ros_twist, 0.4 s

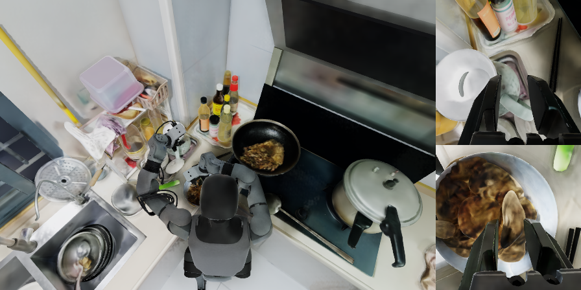R 243 114 65, -20 26 -94, 83 56 -2, 25. L 395 205 188, 60 -42 -68, -72 -64 -24, 27. Camera -176 17 999, 56 2 -83, 7 -100 3

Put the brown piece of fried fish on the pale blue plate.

right_twist: {linear: {x: 0.001, y: 0.000, z: -0.004}, angular: {x: 0.00, y: 0.00, z: 0.00}}
right_gripper: {position: 0.021}
left_twist: {linear: {x: 0.000, y: 0.000, z: 0.000}, angular: {x: 0.00, y: 0.00, z: 0.00}}
left_gripper: {position: 0.028}
